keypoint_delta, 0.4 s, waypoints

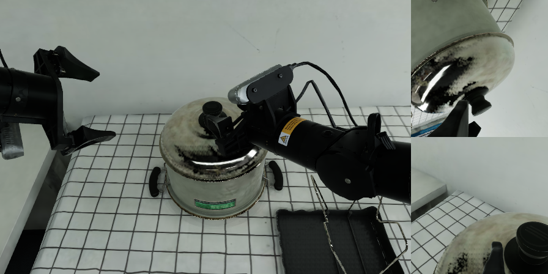R 22 331 362, -60 31 73, 78 2 63, 64. L -180 295 346, 55 65 53, -30 -44 85, 100. Camera 572, -3 73 68, 100 4 0

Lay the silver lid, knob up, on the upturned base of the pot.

R531464463496498499504498504 L500500500498498504501502496
